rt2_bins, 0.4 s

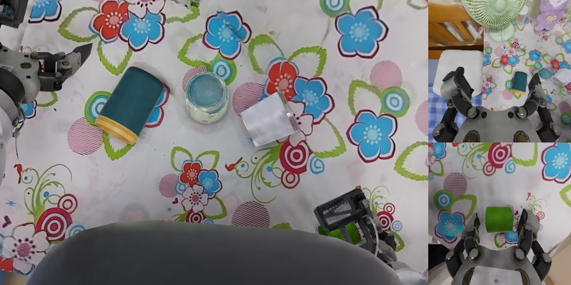R 266 -184 26, 50 34 -80, 52 -86 -4, 85. L 461 253 238, 82 -10 -56, -14 -99 -3, 121. Camera 175 -3 1025, 21 2 -98, 11 -99 0

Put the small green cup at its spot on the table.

0 128 129 126 127 128 128 211 128 128 128 128 128 128 0
